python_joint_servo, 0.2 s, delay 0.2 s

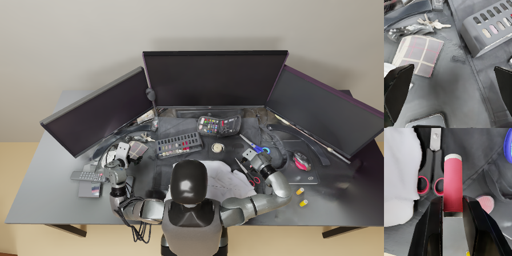R joints -64 -87 50 -12 41 72 43, 256 -298 117, 17 -8 -98, 65 -74 17, 16. L joints -21 55 37 -23 -5 83 -67, 282 298 172, 73 -25 -63, -30 -95 4, 82. Camera -188 -16 1130, 55 4 -83, 5 -100 -1
right.servo_j([-1.111, -1.525, 0.876, -0.212, 0.723, 1.252, 0.757])
right.gripper.move(0.016)
left.servo_j([-0.368, 0.963, 0.641, -0.410, -0.081, 1.442, -1.163])
left.gripper.move(0.082)

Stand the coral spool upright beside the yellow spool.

right.servo_j([-1.206, -1.596, 1.152, -0.069, 0.359, 1.113, 1.091])
right.gripper.move(0.000)
